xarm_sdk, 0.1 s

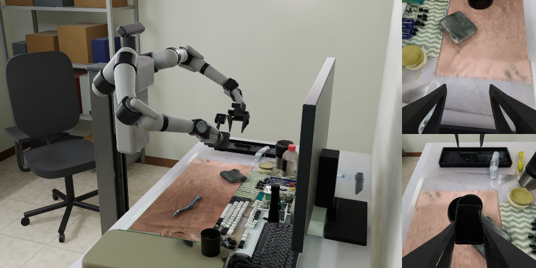R 388 58 166, -1 83 -56, 100 1 0, 35. L 386 281 154, 5 -66 -75, -100 -8 1, 56. Camera 936 -1643 863, -33 88 -34, 93 35 0
right.set_servo_cartesian([388.4, 58.4, 165.6, 179.9, -56.1, 90.5])
right.set_gripper_position(328)
left.set_servo_cartesian([385.8, 281.3, 154.1, 179.5, -41.6, -85.0])
left.set_gripper_position(533)

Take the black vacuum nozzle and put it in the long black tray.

right.set_servo_cartesian([388.1, 58.5, 165.7, 180.0, -56.1, 90.5])
right.set_gripper_position(0)
left.set_servo_cartesian([386.5, 246.9, 169.2, 178.7, -46.1, -85.9])
left.set_gripper_position(544)
